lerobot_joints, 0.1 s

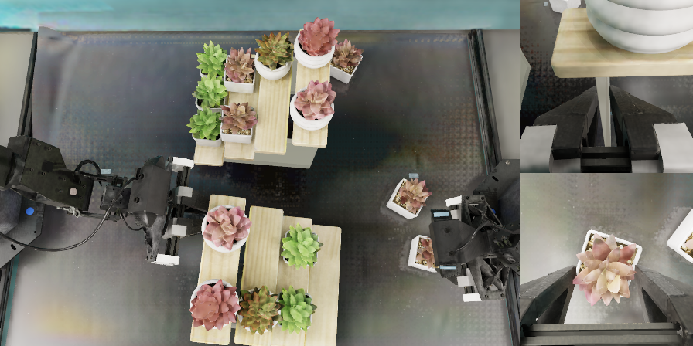R joints 31 -29 70 -16 33 39, -66 -286 61, -1 32 -95, 100 7 1, 47. L joints -4 1 59 3 -38 -1, -30 64 122, -8 -92 -39, -100 9 0, 7. Camera -166 21 811, 29 -2 -96, 1 -100 2
{"right_j1.pos": 31.4, "right_j2.pos": -29.3, "right_j3.pos": 70.5, "right_j4.pos": -16.2, "right_j5.pos": 33.1, "right_j6.pos": 39.4, "right_grip.pos": 78, "left_j1.pos": -3.5, "left_j2.pos": 0.5, "left_j3.pos": 59.5, "left_j4.pos": 3.2, "left_j5.pos": -37.7, "left_j6.pos": -1.3, "left_grip.pos": 11}

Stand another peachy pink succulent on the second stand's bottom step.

{"right_j1.pos": 31.4, "right_j2.pos": -29.2, "right_j3.pos": 70.5, "right_j4.pos": -16.2, "right_j5.pos": 32.9, "right_j6.pos": 39.4, "right_grip.pos": 4, "left_j1.pos": -3.5, "left_j2.pos": 0.5, "left_j3.pos": 59.5, "left_j4.pos": 3.2, "left_j5.pos": -37.7, "left_j6.pos": -1.3, "left_grip.pos": 0}
